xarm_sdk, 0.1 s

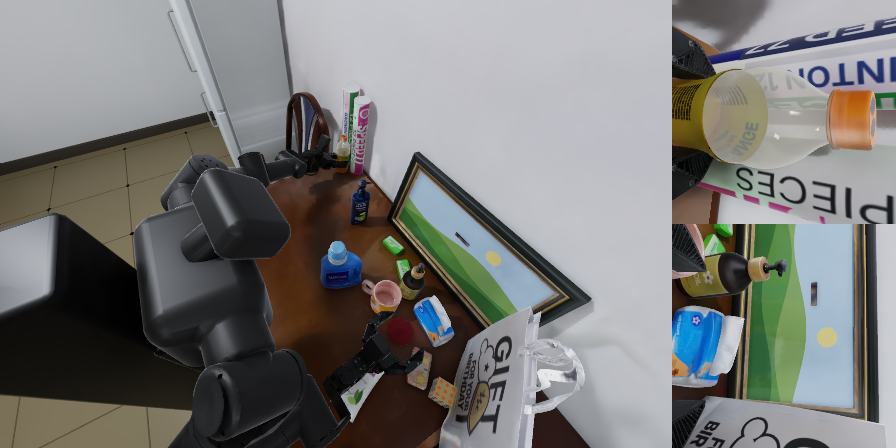R 373 -232 190, 95 12 -28, 12 -99 -1, 108. L 635 613 66, 90 14 -42, 16 -99 0, 60. Camera 89 -313 949, 29 53 -80, 88 -47 0
right.set_servo_cartesian([373.0, -232.4, 190.1, -177.3, -73.8, 4.3])
right.set_gripper_position(849)
left.set_servo_cartesian([634.9, 612.6, 65.9, -179.7, -65.5, 8.8])
left.set_gripper_position(475)

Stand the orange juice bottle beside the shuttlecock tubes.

right.set_gripper_position(850)
left.set_servo_cartesian([635.0, 612.3, 65.8, -179.7, -65.5, 8.7])
left.set_gripper_position(200)
